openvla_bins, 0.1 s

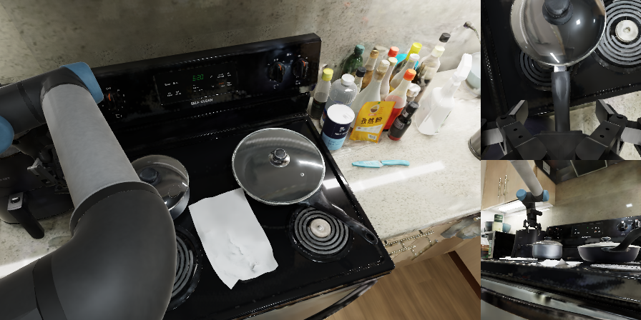R -399 20 738, 27 56 78, 5 80 -59, 85. Camera 847, 1 -59 -80

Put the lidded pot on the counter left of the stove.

129 133 135 128 127 127 255
